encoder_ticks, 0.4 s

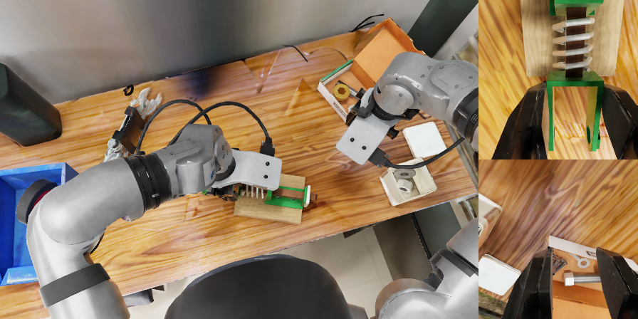R joints -105 -81 119 10 11 -26 55, 276 -249 90, 4 3 -100, 78 63 5, 33. L joints -106 30 -101 1 -48 39 -45, 251 -23 50, -10 -21 -97, -91 42 0, 38. Camera 87 15 698, 30 -8 -95, -27 -96 0
849,1125,3397,2156,2174,1747,2672,33,842,2386,897,2055,1507,2495,1535,38

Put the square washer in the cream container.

834,1062,3397,2018,2283,1906,2670,40,842,2386,897,2055,1507,2495,1535,0
